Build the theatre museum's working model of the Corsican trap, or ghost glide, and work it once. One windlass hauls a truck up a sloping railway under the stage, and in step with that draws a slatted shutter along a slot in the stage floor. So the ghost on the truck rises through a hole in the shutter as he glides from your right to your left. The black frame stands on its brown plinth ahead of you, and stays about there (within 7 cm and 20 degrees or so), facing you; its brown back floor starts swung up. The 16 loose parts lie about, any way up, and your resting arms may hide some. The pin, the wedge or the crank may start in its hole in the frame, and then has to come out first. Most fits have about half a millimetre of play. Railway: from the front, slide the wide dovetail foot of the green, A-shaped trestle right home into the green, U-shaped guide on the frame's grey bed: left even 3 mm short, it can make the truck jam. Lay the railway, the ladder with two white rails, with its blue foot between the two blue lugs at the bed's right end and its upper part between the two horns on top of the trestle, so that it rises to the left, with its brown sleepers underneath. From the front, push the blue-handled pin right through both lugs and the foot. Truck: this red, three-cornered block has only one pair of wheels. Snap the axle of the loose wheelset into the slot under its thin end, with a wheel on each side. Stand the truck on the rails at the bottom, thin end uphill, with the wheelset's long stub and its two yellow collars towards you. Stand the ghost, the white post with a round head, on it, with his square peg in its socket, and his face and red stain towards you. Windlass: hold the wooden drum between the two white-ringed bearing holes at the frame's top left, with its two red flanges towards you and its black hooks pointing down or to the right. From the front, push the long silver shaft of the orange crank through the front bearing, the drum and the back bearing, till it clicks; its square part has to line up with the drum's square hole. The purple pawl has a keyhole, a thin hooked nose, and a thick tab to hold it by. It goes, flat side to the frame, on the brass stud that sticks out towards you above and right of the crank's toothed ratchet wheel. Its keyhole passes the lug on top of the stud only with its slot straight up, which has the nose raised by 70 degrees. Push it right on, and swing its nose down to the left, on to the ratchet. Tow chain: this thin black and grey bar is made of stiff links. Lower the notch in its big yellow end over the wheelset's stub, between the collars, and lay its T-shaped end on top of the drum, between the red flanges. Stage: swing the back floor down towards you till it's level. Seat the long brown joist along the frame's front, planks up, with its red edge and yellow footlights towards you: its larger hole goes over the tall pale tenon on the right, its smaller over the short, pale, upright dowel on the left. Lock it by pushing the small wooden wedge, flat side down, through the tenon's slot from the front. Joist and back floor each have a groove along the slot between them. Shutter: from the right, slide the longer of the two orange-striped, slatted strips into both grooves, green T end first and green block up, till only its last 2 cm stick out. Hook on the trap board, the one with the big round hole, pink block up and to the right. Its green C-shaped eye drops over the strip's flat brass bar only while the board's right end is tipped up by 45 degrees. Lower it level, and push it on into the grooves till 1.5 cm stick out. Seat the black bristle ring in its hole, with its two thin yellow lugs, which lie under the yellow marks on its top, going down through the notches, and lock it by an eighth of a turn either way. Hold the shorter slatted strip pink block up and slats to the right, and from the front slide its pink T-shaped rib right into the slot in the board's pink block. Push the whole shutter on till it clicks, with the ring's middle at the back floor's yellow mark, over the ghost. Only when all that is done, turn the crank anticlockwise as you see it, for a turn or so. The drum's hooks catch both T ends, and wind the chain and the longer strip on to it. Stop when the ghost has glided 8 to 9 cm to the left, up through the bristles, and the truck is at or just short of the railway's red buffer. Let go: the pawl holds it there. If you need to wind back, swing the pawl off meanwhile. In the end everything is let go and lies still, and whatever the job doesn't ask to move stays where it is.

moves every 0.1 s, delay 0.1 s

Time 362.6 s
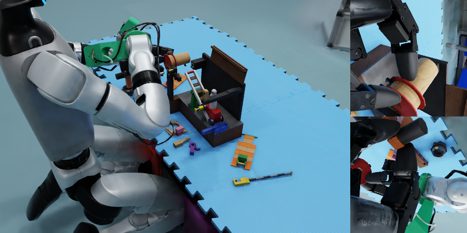C538 R474617445498600503453496588013e492606385 L500622476561478424421495439017e422613469

L500502498
L500502497
L500502497
L500501498
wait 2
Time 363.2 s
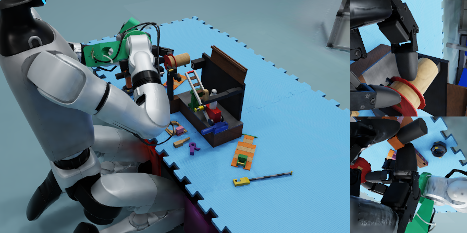C538 R474617445498600503453496588013e492606385 L500622475561479423421495439017e422613469

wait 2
L501502498500501500490
L502503495500501501490
L503504494
L504503493500501502490
L505503492
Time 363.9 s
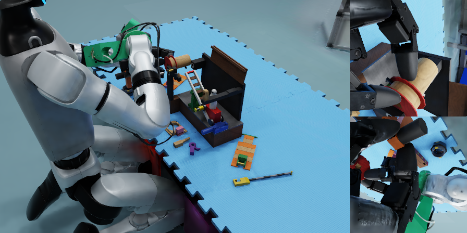C538 R474617445498600503453496588013e492606385 L500623474561479423421495439017e422613469

L505503492
L505503491
L505503492
L505502492
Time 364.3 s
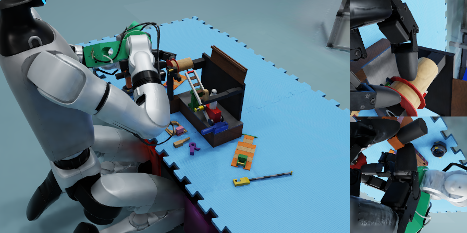C538 R474617445498600503453496588013e492606385 L502625471561480423421493439017e423614468

L505502492
L503501495
L502500497
hold
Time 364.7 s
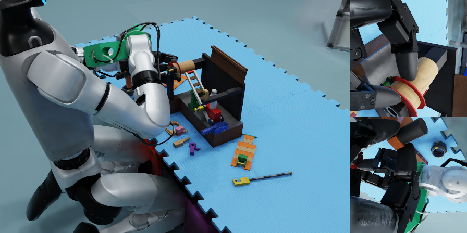C538 R474617445498600503453496588013e492606385 L503625469560480423421493440017e424614467

hold
L501499499500502500490
L501499500500503500490
hold
hold
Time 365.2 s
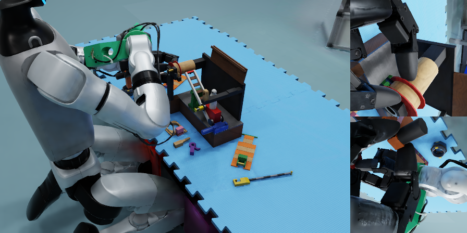C538 R474617445498600503453496588013e492606385 L503625469559480421419494441017e424614467

hold
hold
hold
R503501502
R506502503499499502491
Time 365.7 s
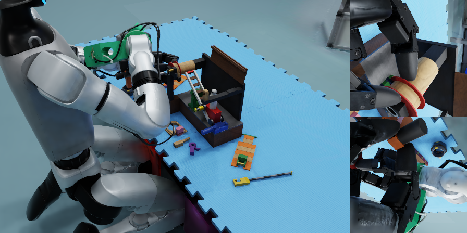C538 R474617445498600503453496588013e492606385 L503625469558480421419493442017e425614467

R508502505
R508499505
R506498504
R506498504
